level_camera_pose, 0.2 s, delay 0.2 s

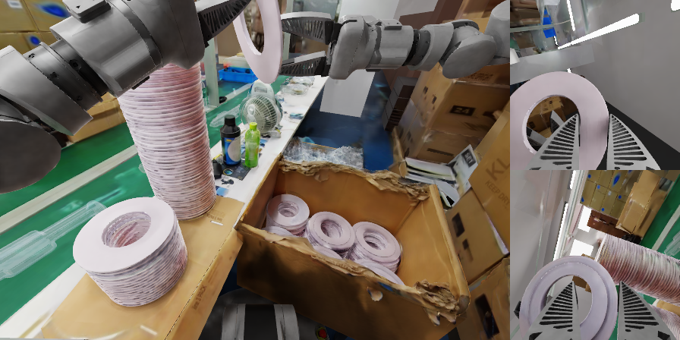R 36 44 468, -99 2 11, 6 93 35, 75. L -15 -57 378, 63 -41 67, -1 -86 -51, 50. Base. Camera 543, 1 59 81, 100 -2 0
R509511367401502511506593535075 L496486344563459567499414449050 B500500500

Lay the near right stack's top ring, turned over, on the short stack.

R509510367401501511505593535076 L496486345562459567499414449040
